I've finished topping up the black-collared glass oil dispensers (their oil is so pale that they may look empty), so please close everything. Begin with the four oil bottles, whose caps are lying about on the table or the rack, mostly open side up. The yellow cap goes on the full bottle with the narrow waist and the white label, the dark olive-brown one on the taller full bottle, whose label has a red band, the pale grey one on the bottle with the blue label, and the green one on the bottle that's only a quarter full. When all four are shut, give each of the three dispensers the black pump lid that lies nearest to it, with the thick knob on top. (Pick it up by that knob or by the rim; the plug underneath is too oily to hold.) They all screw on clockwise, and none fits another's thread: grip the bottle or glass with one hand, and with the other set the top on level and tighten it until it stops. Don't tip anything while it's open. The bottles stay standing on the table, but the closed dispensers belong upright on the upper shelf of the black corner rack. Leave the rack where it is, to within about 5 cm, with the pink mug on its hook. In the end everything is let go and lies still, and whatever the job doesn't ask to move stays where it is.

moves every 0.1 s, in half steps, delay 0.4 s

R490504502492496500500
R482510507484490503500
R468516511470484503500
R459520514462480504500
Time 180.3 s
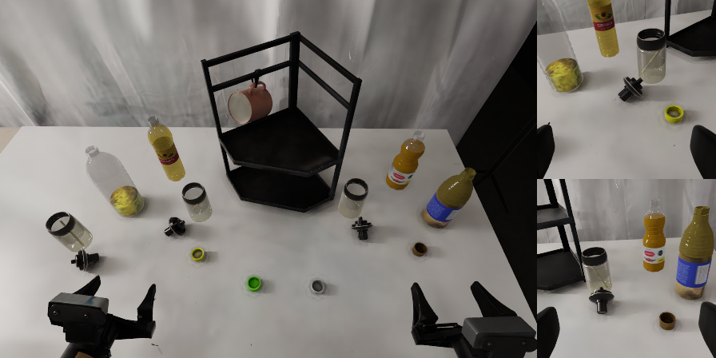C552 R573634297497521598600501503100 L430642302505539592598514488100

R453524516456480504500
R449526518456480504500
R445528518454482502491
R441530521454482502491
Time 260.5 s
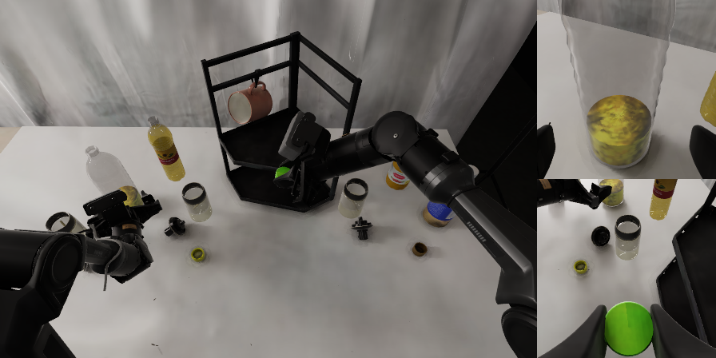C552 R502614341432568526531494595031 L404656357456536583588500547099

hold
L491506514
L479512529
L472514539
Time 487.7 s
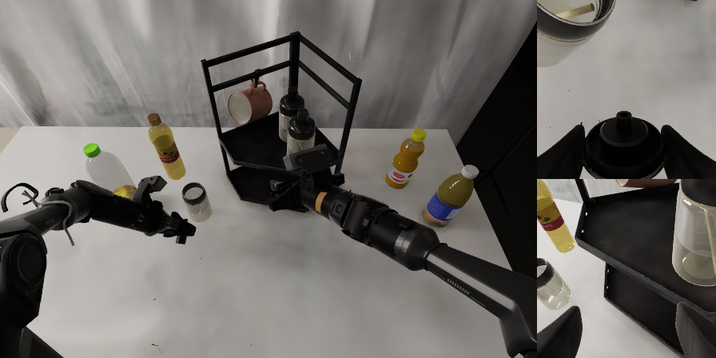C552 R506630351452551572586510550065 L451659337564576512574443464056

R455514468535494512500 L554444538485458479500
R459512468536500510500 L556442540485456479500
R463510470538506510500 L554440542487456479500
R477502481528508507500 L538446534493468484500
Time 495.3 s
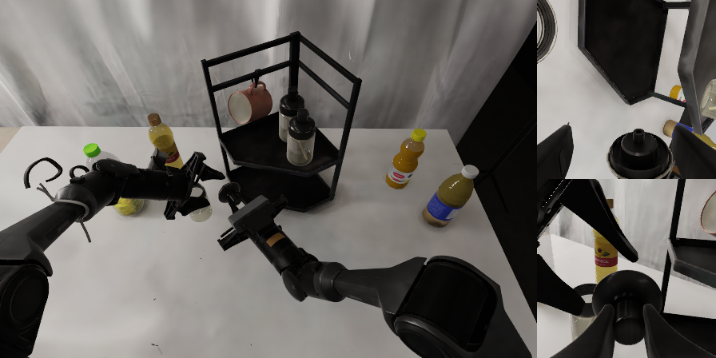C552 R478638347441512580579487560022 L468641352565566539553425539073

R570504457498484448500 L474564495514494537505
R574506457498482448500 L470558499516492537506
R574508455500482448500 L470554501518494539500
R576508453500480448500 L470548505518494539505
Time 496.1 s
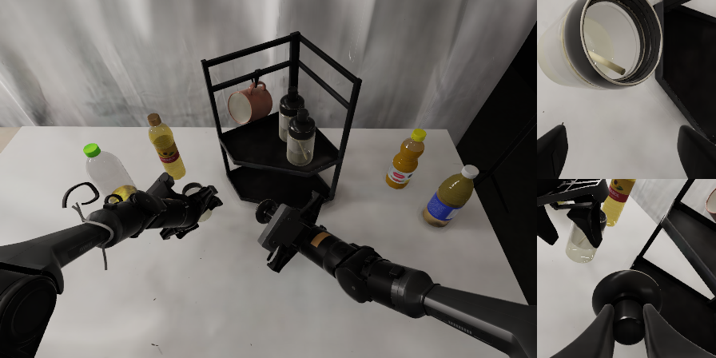C552 R499636334444545570551453572022 L459661350533580550575446537082

R584508452498476452500 L484526507524502537505
R582508448496476454500 L486520507524504535505
R582508444494476456500 L486516505523504533500
R584508446496478454500 L486512503525506533500
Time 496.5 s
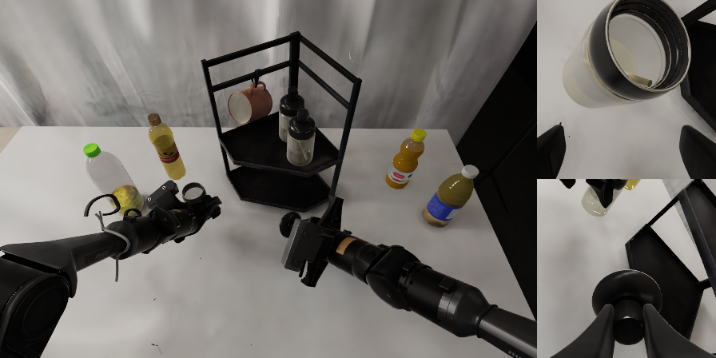C552 R512636326451559564529441576022 L455667351517578560584457533085

R586510448496476454500 L488508499525508533500
R586510450496476454500 L492504494525510531500
R586508448496476454500 L492500490525510531500
R584508446494478454500 L493496484525512529500
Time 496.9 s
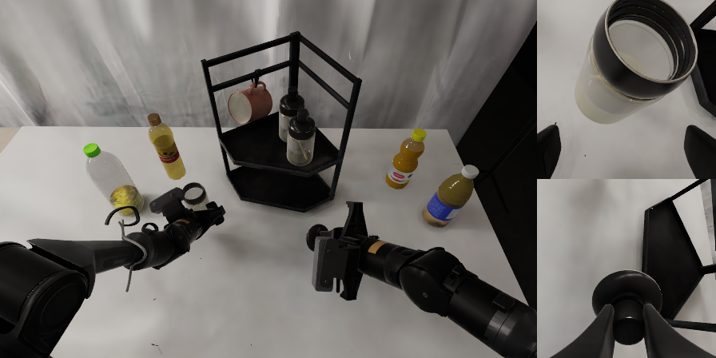C552 R524636319459570558504438578022 L453669352504571570591468527091

R586506448494478454500 L493492480525512529500
R580506452494480458500 L495490480525514527500
R570502459496480464500 L499490484521514523500
R559500465497484470500 L501492488517512519500
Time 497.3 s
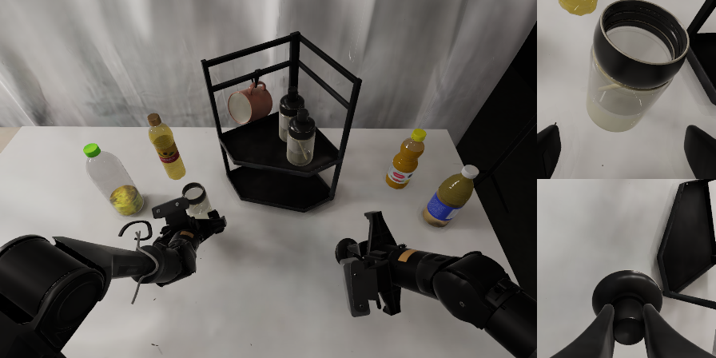C552 R537636311469580552479441578022 L451669351496561579596481519091

R539500476497490480500 L504496492511510514500
R533502481497492482500 L502504502508508510500
R531500483497494484500 L502508510506508508500
R531500483497494484500 L503508512504506506500
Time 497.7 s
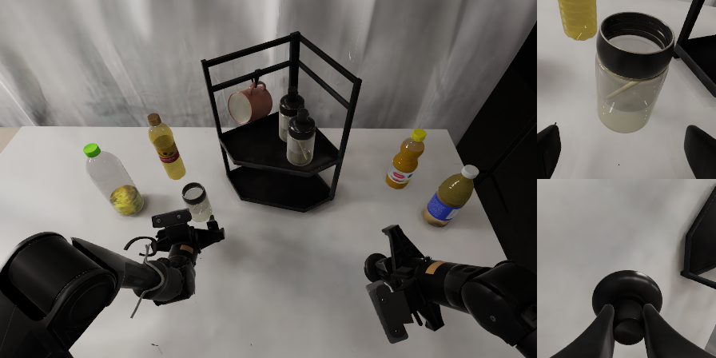C552 R549636304481586548458449575022 L449666348494550586599493512091

R527500485497494486500 L503506512504504506500
R525500487497496488500 L501504514504504504500
R524498489498496490500 L503502516506504504500
R524498489498496490500 L503502518506504504500
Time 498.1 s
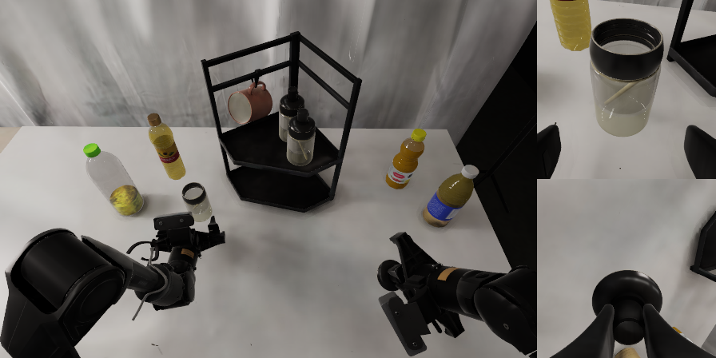C552 R553636300486588546450454573022 L450666349495546589600497507091

R523498487498496490500 L505502518506504504500
R518498491500498492500 L505502514
R512498493500500494500 L504500510
R508500496 L504500508
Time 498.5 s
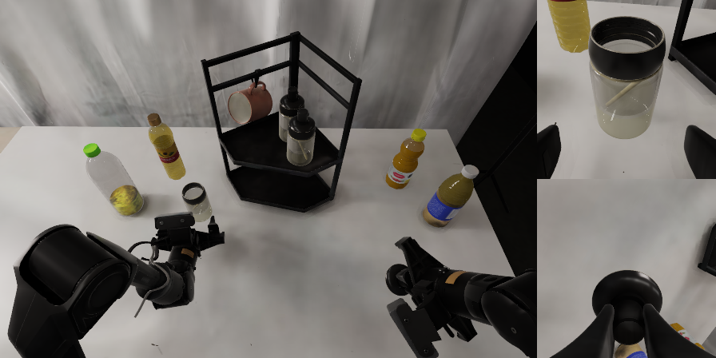C552 R557636299490589545445457572022 L449667350495545589600500506091

R506500496 L504500508
R506500496 L504500508
R504500496 L504500506
R504500498
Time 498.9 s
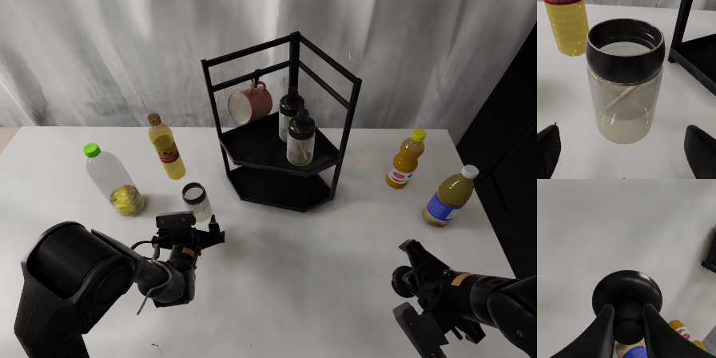C552 R559636298492589545443459571022 L449667351495544590600500505091

hold
hold
hold
L499504514
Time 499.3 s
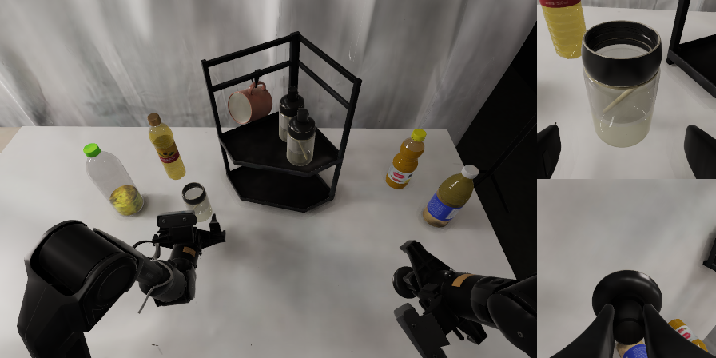C552 R559636297493589544443460571022 L450667352496543590600501504091

L497510530
L496514540
L498518540
L499516526
L501516520
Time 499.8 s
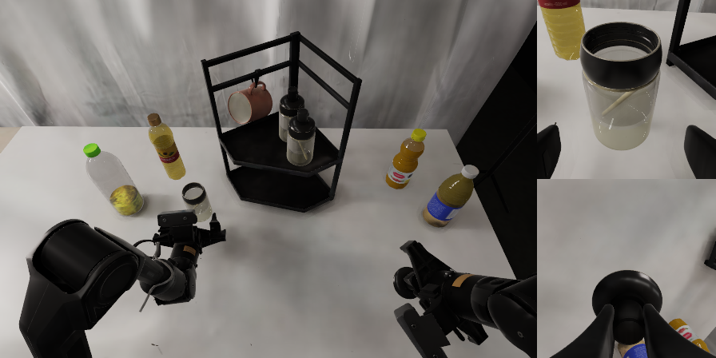C552 R559636297493589544443460572022 L449667353496542590600501505091

L501514518
L499514520
L499512518
L501512516
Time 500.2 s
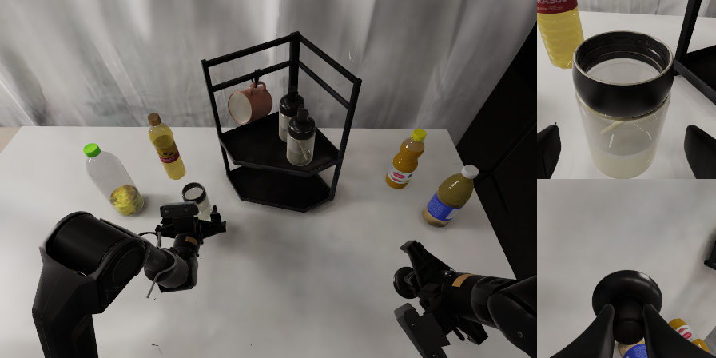C552 R559636297493589544443460572022 L449669360495541591600501505091

L501512514
L501512514
L500512510
L500510506
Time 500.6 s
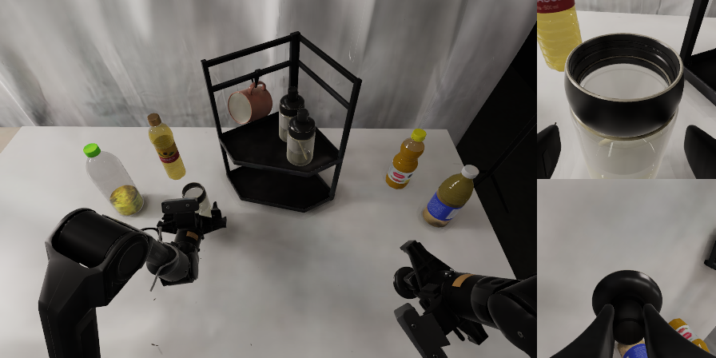C552 R559636297493589544443460572022 L449670363495541591600500505091

L500508500
L502506498496502500460
L502506498496502500460
L502506498496500500460
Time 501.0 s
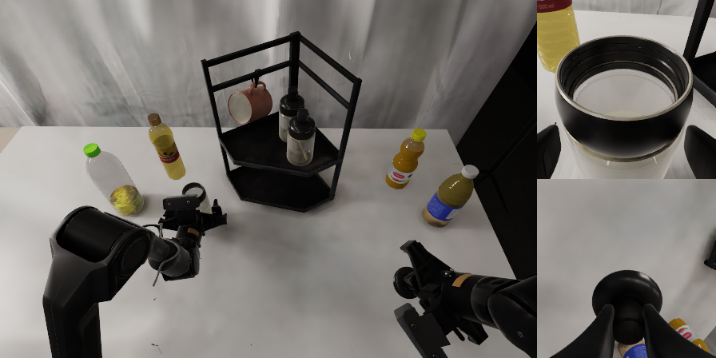C552 R559636297493589544443460572022 L449671366496542591600500505091

L502504498496500500460
L500504498496500500460
L500504496498500500460
L500504496
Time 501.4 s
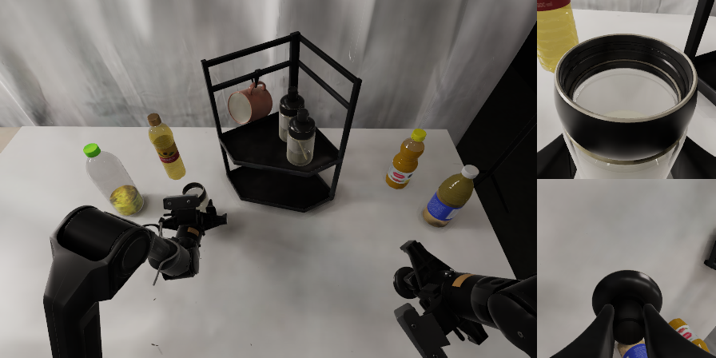C552 R559636297493589544443460572022 L449671366496542591600500504062

L500504496
L500504496
L500504496
L498504496
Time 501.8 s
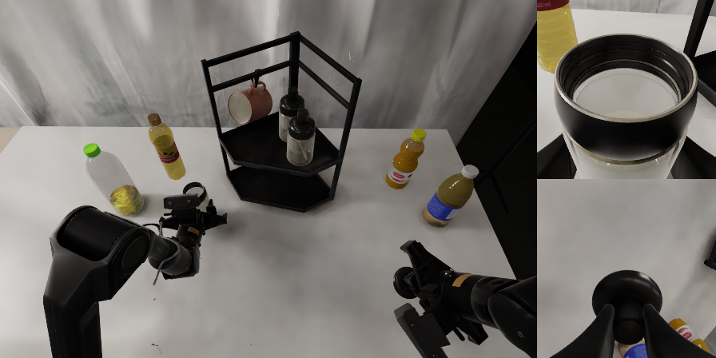C552 R559636297493589544443460572022 L449671366496542591600500504062

L498504498
L498504498
L498504498
L498504498
hold
L500504498
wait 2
L498486504504500500490
L499468512512500499490
L500442510512500499490
L502414508510500500490
L518398501512504499490
L534390496518508499490
L553410486518512499490
L571430475518518499490
L577446469516520497490
L577452467518522497490
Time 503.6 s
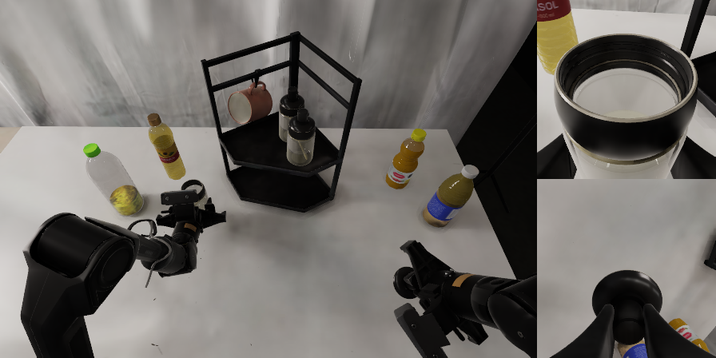C552 R559636297493589544443460572022 L449666364497545589600500503062

L577452469518522495490
L577448469520522495490
L579442470522522493490
L581440472522522491490
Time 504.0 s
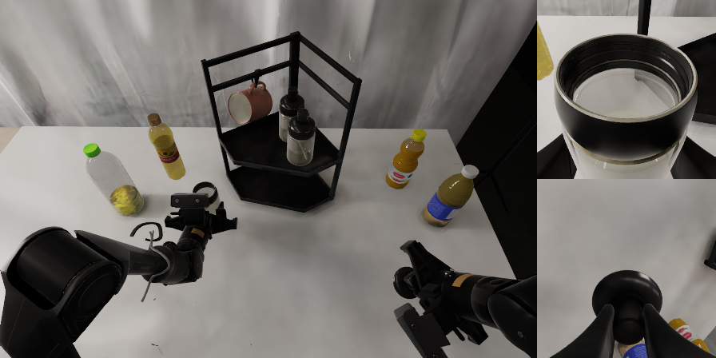C552 R559636297493589544443460572022 L460662357506546588600501493062

L581440472522522491490
L581442470522522489490
L581442468522522489490
L581442468520522489490
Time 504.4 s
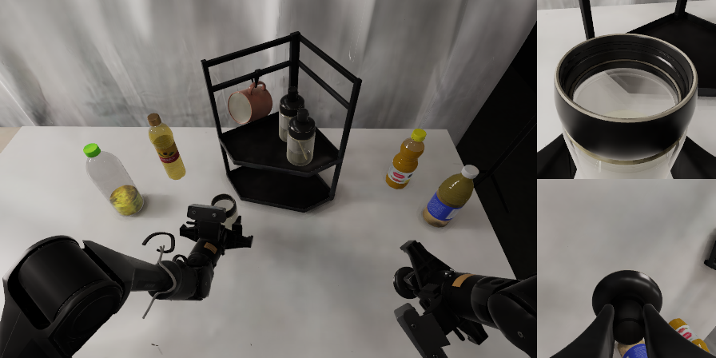C552 R559636297493589544443460572022 L472663348518548586598502479062

L581442466519522487490
L581442466519522487490
L582444464517524487490
L582444462517524487490
